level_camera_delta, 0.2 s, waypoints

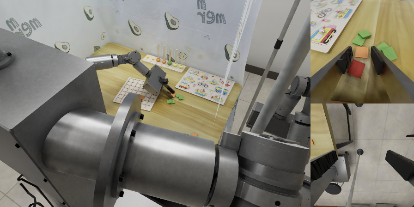R 405 730 491, 0 100 4, 87 2 -50, 96. L 83 875 908, 73 65 -21, -27 0 -96, 37. Camera 890, -1 72 69, 100 1 0

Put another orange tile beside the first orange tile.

L500500500500500500491
